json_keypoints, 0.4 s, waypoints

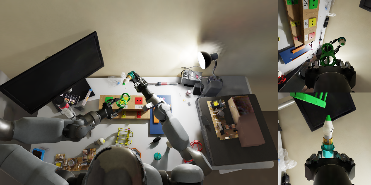R 639 -37 230, 80 58 15, 15 -44 89, 34. L 427 24 282, 62 -67 -42, 68 19 71, 53. Camera -20 -39 1305, 44 -3 -90, -2 -100 2
{"right": {"points": [542.7, -106.2, 211.9, 634.9, -25.0, 206.5, 642.9, -48.8, 254.3]}, "left": {"points": [352.5, 104.3, 332.4, 451.3, 31.0, 308.1, 401.8, 17.5, 256.6]}}

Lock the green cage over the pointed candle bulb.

{"right": {"points": [542.8, -106.4, 212.1, 637.4, -32.7, 221.7, 640.4, -41.5, 239.4]}, "left": {"points": [375.5, 140.5, 342.5, 465.0, 60.4, 328.0, 449.0, 53.1, 302.5]}}
